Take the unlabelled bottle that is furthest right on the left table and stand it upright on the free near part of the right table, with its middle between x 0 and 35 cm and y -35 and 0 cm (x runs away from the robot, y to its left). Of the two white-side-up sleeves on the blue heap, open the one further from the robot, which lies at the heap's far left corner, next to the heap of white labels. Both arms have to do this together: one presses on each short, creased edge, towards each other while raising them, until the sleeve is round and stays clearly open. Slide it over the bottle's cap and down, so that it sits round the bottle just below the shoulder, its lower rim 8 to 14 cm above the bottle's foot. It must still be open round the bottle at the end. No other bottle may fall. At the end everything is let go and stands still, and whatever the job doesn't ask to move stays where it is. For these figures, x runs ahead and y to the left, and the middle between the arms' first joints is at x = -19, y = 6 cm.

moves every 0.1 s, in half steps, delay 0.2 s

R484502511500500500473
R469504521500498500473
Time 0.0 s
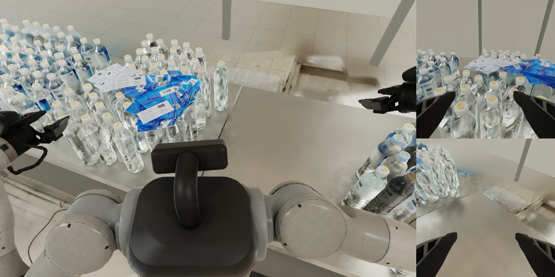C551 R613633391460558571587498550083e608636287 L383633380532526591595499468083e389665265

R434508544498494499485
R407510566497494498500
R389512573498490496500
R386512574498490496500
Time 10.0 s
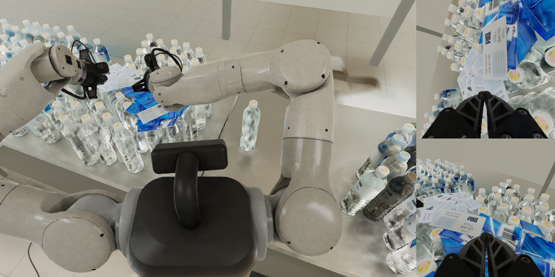C551 R444636425457545578588499548000e544583357 L407635425511572569515567427000e372601308

R490528536497500501500 L505526515499498502500
R491528539 L505526515
R490528536 L505526515497496501500
R490526536 L503524514
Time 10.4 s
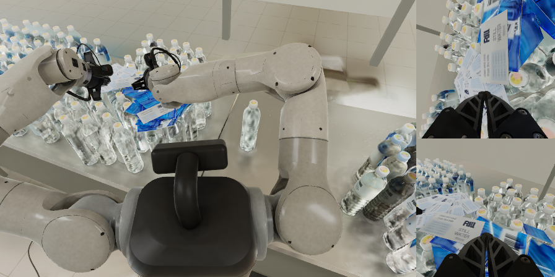C551 R442639431457545578587500549000e541586359 L408640428510572569515567427000e373600310

R493520526 L504516512
R497514517498500499500 L502510508
R496518507 L504510505
R496522502 L505514503
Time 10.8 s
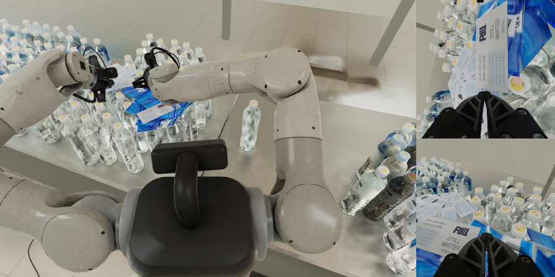C551 R440643437457545578588500548000e538589361 L409644430509573568516566427000e374600313

R495518497 L511510502
R495512497 L513504501
R496510495 L515498502
R498508496 L514496504
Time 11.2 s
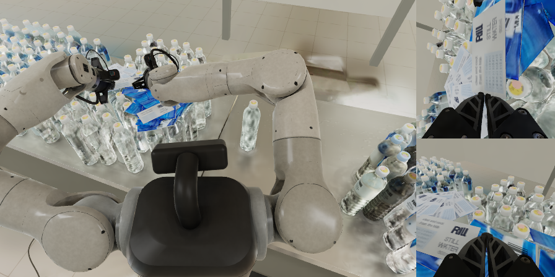C551 R439644438457545578587500548000e537591361 L410646431509573568516566427000e374600314

R498492496 L512486503
R498476496 L508478502
R495468497 L510468503
R494468499 L512464503
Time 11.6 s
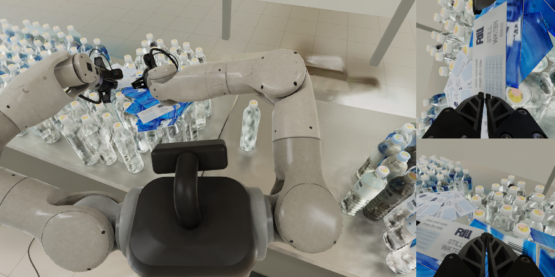C551 R439644438457546578587500548000e537590361 L412646431509573568516566426000e375599315

R495478497 L516466505
R494482499 L515474507
R492488498 L516480505
R490490497 L517482503
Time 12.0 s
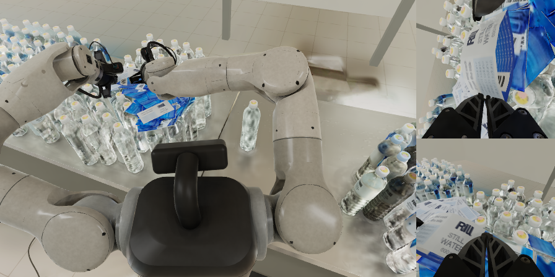C551 R438639437457546578587500549000e536588360 L414640432509573568516566427000e376597316

R490494497 L519486504
R489496496 L519490504
R493498496 L510494503
R497500498 L503496502
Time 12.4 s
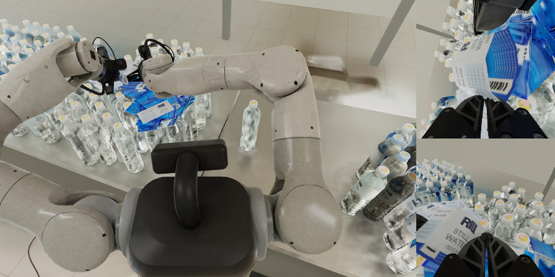C551 R437637437457546578587500548000e535588360 L417638432509573568516566427000e377595317

L502496501
L504498500
L504498500
L504498500
L502498501
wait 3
L500504500
R503502499 L498508499
R507502500 L495516497
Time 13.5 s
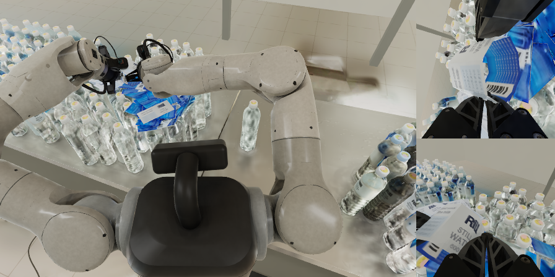C551 R436637437457546578587500549000e535588360 L418638433509573568516566427000e378595318

R511504502 L490520497
R514504504 L488522497
R516504505 L488520497
R517504506 L481512496
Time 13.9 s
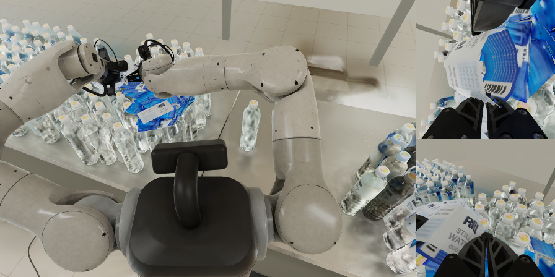C551 R437637437457546578587500549000e536588360 L417640432509573568516566427000e377596317

R522504506 L476502493
R535498477 L480480479
R548492447 L487460464
R546486432 L498458452
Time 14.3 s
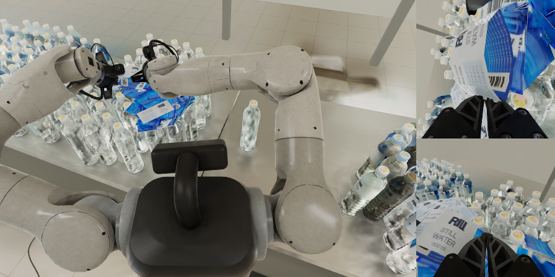C551 R441638437457546578587500549000e540587359 L414642431509573568516566427000e376598315

R540484429 L508464449
R522488455 L507480469
R507494485 L503492490
hold
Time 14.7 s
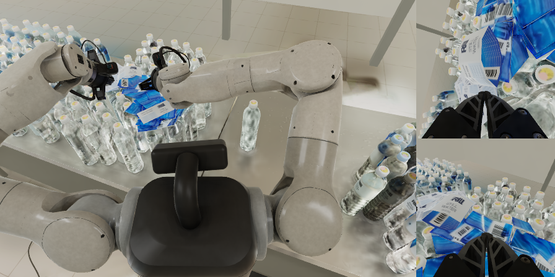C551 R449636425457546578587500549000e549583356 L414634422509573568516566427000e373599309

R503498502
R503498502 L496498500
R503498502 L496498500
hold
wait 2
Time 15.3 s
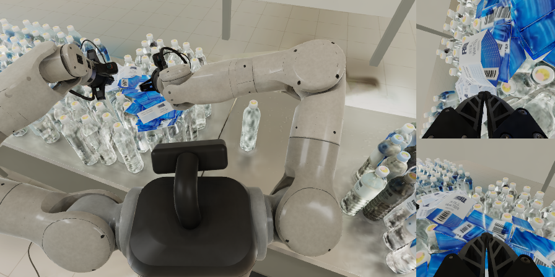C551 R450635424457546578587500549000e551582355 L414634421509573568516566427000e373599308

hold
R517496494498498499500 L503500499505504503520
R533492487 L507498500508508507520
R568482476498494499500 L523498497515520514514
R596476464498488496500 L530494497523528521500
R614470461499490497500 L535498493523532521500
R617472456498490499500 L537494492524532522500
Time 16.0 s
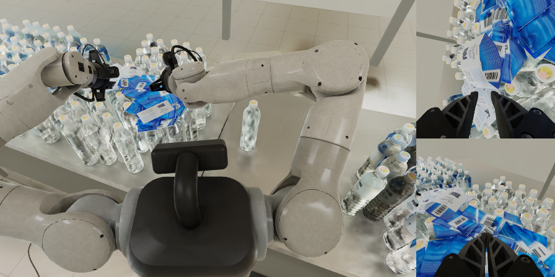C551 R460633420454547575586500552000e562582350 L416633422510567574504574432019e372602306

R618480452497488498500 L535494493526532523500
R619486453497490498500 L537496492525534524500
R619496453497492498500 L536496491523532523500
R621502454498492499500 L535496493524532522500
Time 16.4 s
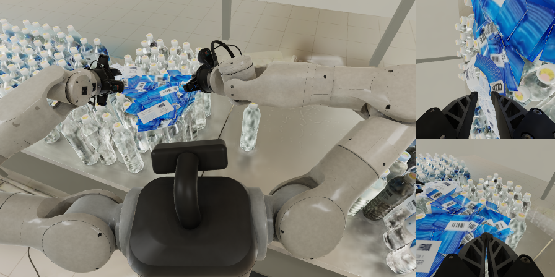C551 R485628411450550571581500558000e588587334 L422631421518555582476583450019e369607301

R619508453498492499500 L533498496524532522500
R618514452497492501500 L532502498523530521500
R617516453497494501500 L529508506519526519500
R618516454497494501500 L528514512516524516500
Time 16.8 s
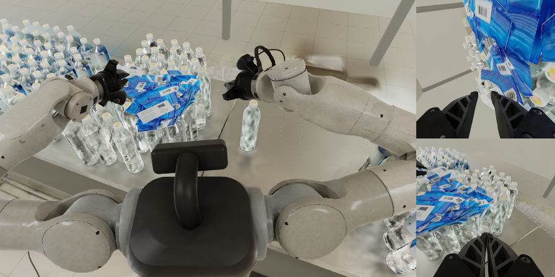C551 R511629402446552566577499564000e606606313 L429630420529542586452584474019e368612298

R618514454499494502500 L520518521508514510500
R621512458499496502500 L514518527
R621512458497496501500 L512516531
R627522455495496497500 L511516528
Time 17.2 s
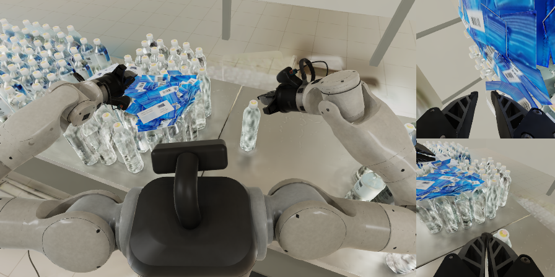C551 R535633391443553562573499568000e609633294 L434631423537537585442581490019e369611300

R624522456496496500500 L508514521
R621520458496496500500 L505510515
R587516471 L503506507500500500481
R557510483497500501500e492516490 L502502501500500500480
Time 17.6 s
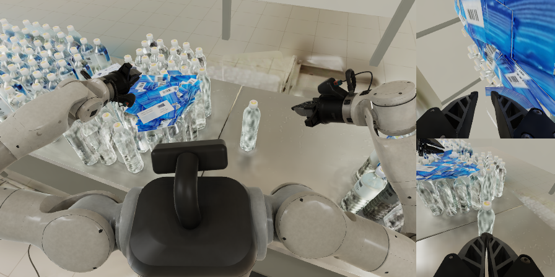C551 R559636382440555558569499572000e606640279 L436634428537537585442581490019e370606305

R524506491e495518504 L500502500500500500492
R507498500
L503484495
L504468489
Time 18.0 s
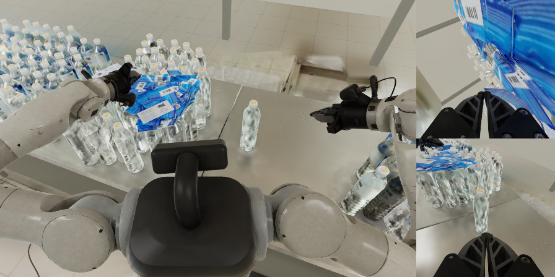C551 R569638379440556557569500573000e604641275 L436634429536537585442581490001e370606306

L507452488
L505454487
L505472491
L504490498
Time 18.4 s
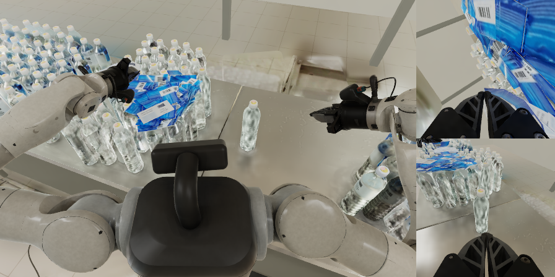C551 R569638379440556557569500573000e604641275 L436628427536537585442581489001e370606305

hold
hold
L508498498496500495500
L515496495492500493500
L529488494488498486500
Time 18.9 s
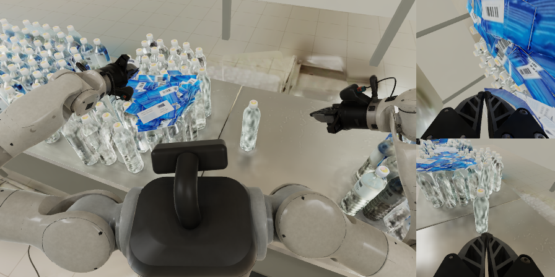C551 R569638379440556557569500573000e604641275 L436626426536537585443581489001e370605304

L540484491483496478500
L556482489477494472500
L567484486471494466500
L580484483466492463500
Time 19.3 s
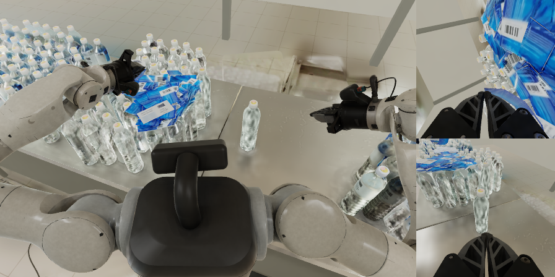C551 R569638379440556557569500573000e604641275 L443624424540542582455587478001e372602307

L586486481458488461500
L596488480454486461500
L600492481452482460500
L606498479450480463500
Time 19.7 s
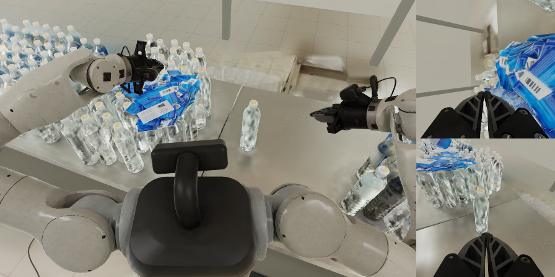C551 R569638379440556557569500573000e604641275 L461621420548551571483585450001e378594315

L607502478447478464500
L604506478447476468500
L603510480446474473500
L597514481452474476500
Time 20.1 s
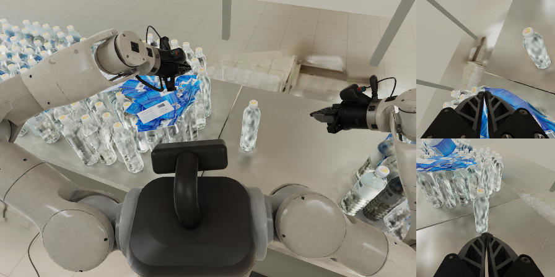C551 R569638379440556557569500573000e604641275 L483621415554562557515559421001e388587328

L592518483454474479500e574468540
L581520486458476484500e575458526
L569514490467476489500
L554516492472480492500
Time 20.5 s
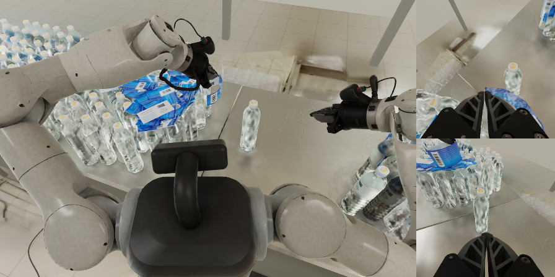C551 R569638379440556557569500573000e604641275 L504625410556571542539522411001e402582339

L547518491477484496500e557470506
L530510497486488496500e546464493
L518502501494492499500
L505500503
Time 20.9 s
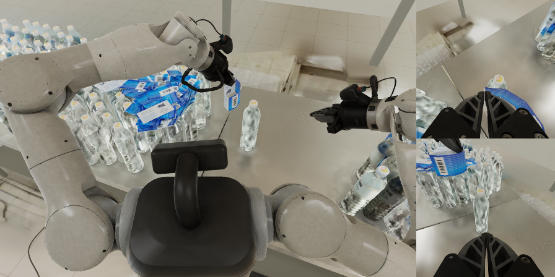C551 R569638379440556557569500573000e604641275 L515629407555576535552502414001e414577342

L503502502
L499500502
Le505492496
hold
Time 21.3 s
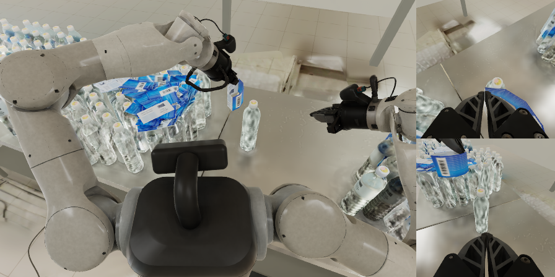C551 R569638379440556557569500573000e604641275 L516629408554577534554500416001e417575341

hold
hold
hold
L513502505
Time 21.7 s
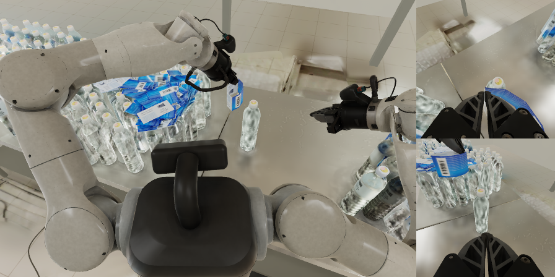C551 R569638379440556557569500573000e604641275 L516629408554577535554500416001e418574341

L522504513
L544506528
L561508541e576498520
L568518543e585504521
L560524548
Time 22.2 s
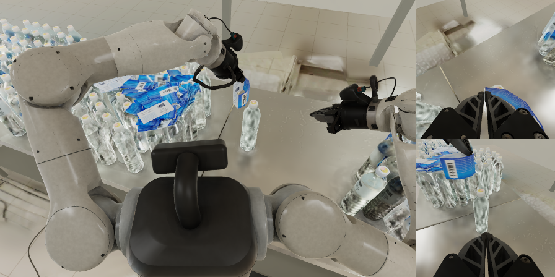C551 R569638379440556557569500573000e604641275 L523630411554577534554500416001e424575344

L534546532
L512562514
L497570505
L498572499
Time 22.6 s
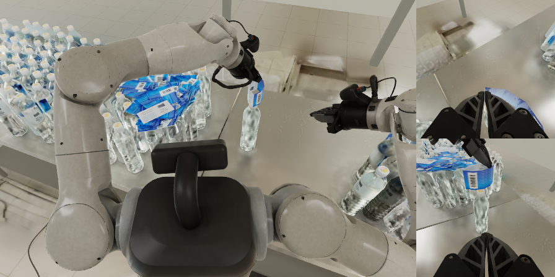C551 R569638379440556557569500573000e604641275 L534637418554576535554500416001e437578348

L493562496
L488550493
L485542493
L484542492
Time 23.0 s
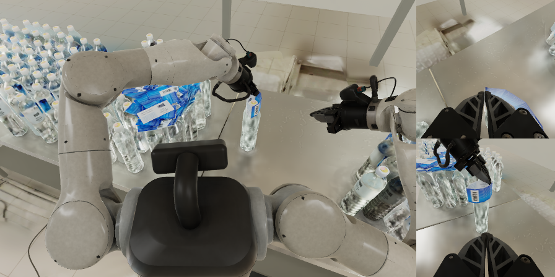C551 R569638379440556557569500573000e604641275 L533649418554576535554500416001e436582351

L484542492
L485544491
L486552492
L491542499
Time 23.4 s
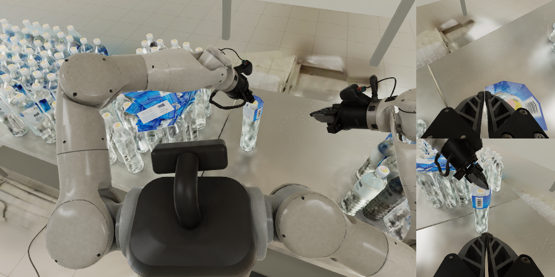C551 R569638379440556557569500573000e604641275 L531656417555576535554500416001e434584352

L493540500
L492538502
L493536500
L495534501
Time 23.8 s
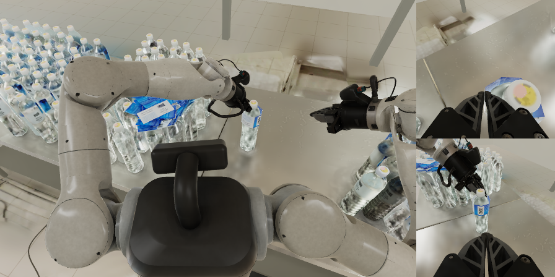C551 R569638379440556557569500573000e604641275 L530665417554576535554500416001e433587354

L496526500
L497518501
L497510501
L498506499
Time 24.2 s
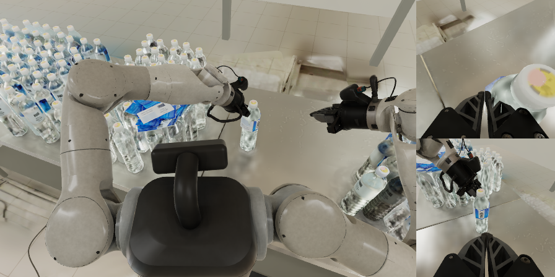C551 R569638379440556557569500573000e604641275 L529670417554576535554500416001e433590355

hold
hold
L497502501500502500514
L497502501500502500508
L496500502
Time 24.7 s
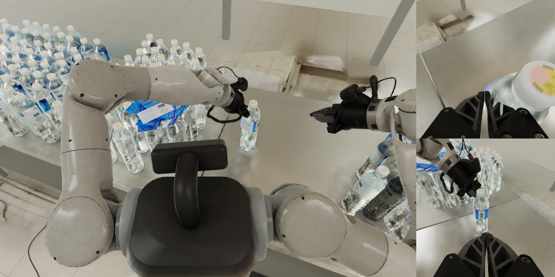C551 R569638379440556557569500573000e604641275 L529670417554577535554500416002e433590355

L498496503
L499492502
L497490501
L497478501
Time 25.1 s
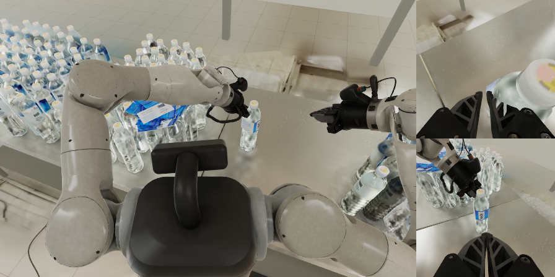C551 R569638379440556557569500573000e604641275 L529671417554577534553500416007e433590355

L497468498
L479450497
L462438493
L449428492
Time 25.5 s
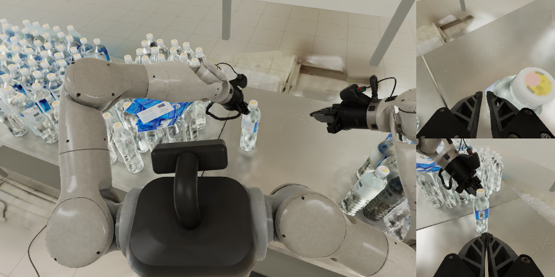C551 R569638379440556557569500573000e604641275 L527666417554577534554500416007e431587354

L444428488
L458446491
L475464495
L490484494
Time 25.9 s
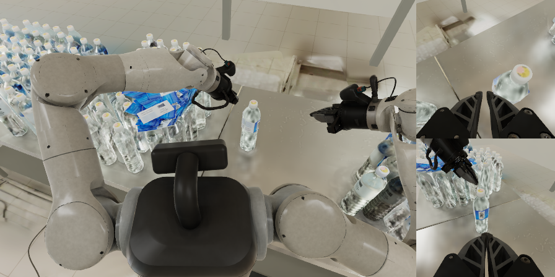C551 R569638379440556557569500573000e604641275 L517653416554577534554499416007e423581348

L496492500
hold
hold
hold
